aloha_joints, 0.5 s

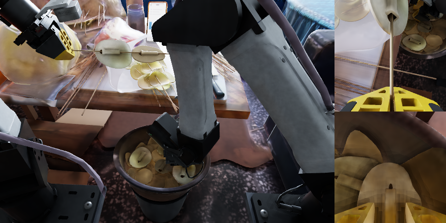R joints 54 141 38 37 30 43, 248 -25 264, 60 -1 -80, 7 -100 6, 26. L joints 22 97 74 -75 34 104, 286 249 564, 11 -56 -82, -98 -19 0, 1. Camera -138 19 798, 73 1 -69, 3 -100 3
[0.386, 1.688, 1.287, -1.311, 0.595, 1.807, 0.01, 0.948, 2.463, 0.655, 0.641, 0.525, 0.745, 0.28]

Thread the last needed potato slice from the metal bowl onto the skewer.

[0.386, 1.688, 1.287, -1.311, 0.595, 1.807, 0.00, 0.948, 2.473, 0.664, 0.631, 0.533, 0.753, 0.00]
